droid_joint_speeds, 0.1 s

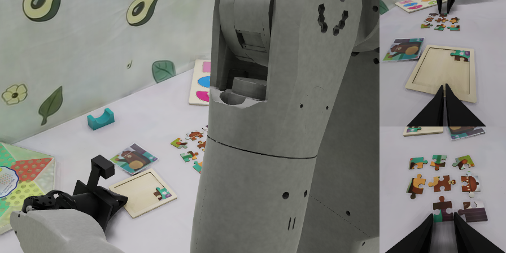R joints 8 -23 11 97 19 -12 75, 418 -121 13, 2 74 -67, 99 -9 -7, 31. L joints -16 25 1 -94 -3 -8 77, 382 206 17, 12 -89 -45, -99 -12 -1, 3. Camera -329 611 823, 61 -51 -61, -64 -77 0

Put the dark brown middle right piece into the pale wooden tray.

[0.01, 0.00, -0.01, 0.01, 0.00, 0.03, -0.02, 0.73, 0.00, 0.00, 0.00, 0.00, 0.00, 0.00, 0.00, 0.96]
